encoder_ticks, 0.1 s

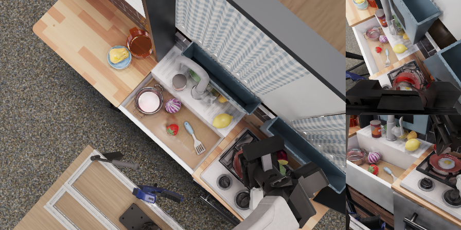R joints -19 108 85 -63 -30 -78, 355 -74 86, 22 44 -87, 87 -49 -3, 45. Camera 267 143 879, 6 6 -100, 67 -74 0
1830,3277,3018,1332,1711,1158,45

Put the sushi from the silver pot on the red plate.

1812,3297,3036,1322,1710,1135,35
